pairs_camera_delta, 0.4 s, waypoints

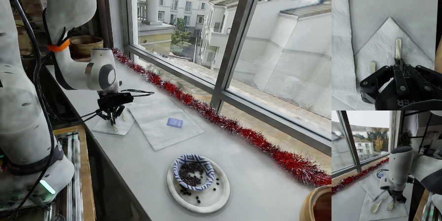R -259 57 797, -5 83 55, -84 26 -47, 9. Camera 558, 8 -80 -59

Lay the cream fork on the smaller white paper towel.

position x=+6 y=-2 z=+10 rotation rx=-0.2 ry=+1.6 rz=+1.2 grip=-9
